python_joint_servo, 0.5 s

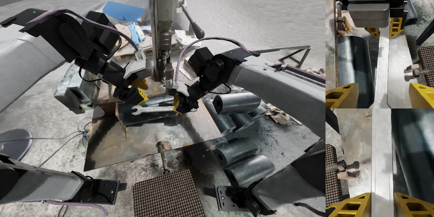R joints 30 106 100 -67 -35 -56, 301 -26 206, -9 61 -78, 100 4 -8, 21. L joints -21 94 104 -77 38 54, 293 89 295, 8 -68 -73, -99 -12 1, 51. Camera 45 16 560, 57 3 -82, 4 -100 0
right.servo_j([0.523, 1.855, 1.739, -1.173, -0.604, -0.970])
right.gripper.move(0.021)
left.servo_j([-0.366, 1.646, 1.812, -1.338, 0.657, 0.946])
left.gripper.move(0.051)

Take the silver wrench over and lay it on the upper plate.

right.servo_j([0.527, 1.829, 1.791, -1.176, -0.688, -0.985])
right.gripper.move(0.000)
left.servo_j([-0.367, 1.648, 1.817, -1.341, 0.679, 0.969])
left.gripper.move(0.050)
